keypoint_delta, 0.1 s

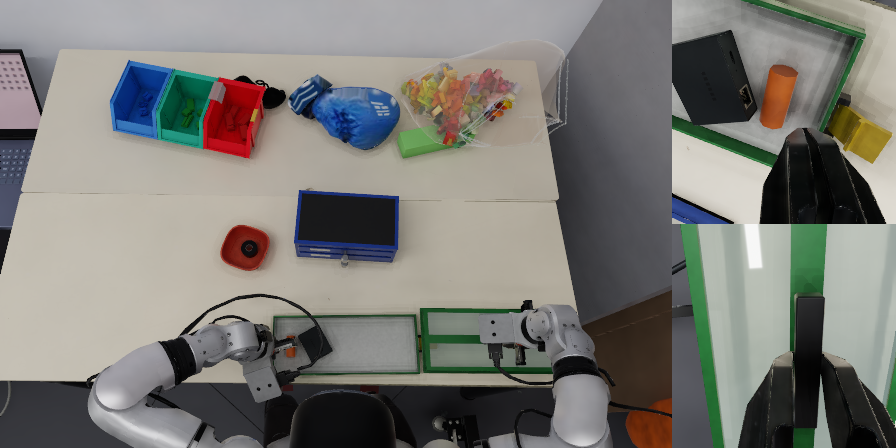R 326 941 154, -18 98 2, 0 -2 100, 12. L -96 959 138, 25 96 8, -93 26 -25, 0. Camera 1018, 2 93 37, 100 -2 0

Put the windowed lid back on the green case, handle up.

R467499501503499510502500486 L467510493521495492521492487
